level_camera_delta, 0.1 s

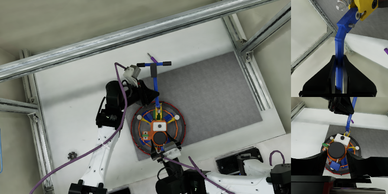R 58 810 -14, -38 26 89, 92 -2 40, 63. L 38 775 168, 78 34 52, -57 71 41, 14. Camera 956, 0 98 19, 100 0 0

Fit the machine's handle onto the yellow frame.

R500500500500500500459 L502499502500499506486
